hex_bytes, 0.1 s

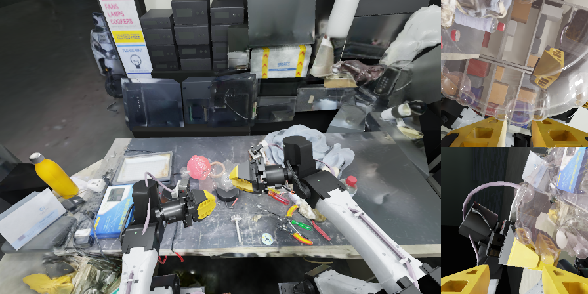R 26 480 345, -98 20 6, 20 97 15, 35. L -44 533 305, 94 11 32, 3 -97 25, 16. Camera 842, -2 71 70, 100 3 0

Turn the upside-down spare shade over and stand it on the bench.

81B8168057F280E8129F78058018017FD80C809FFF
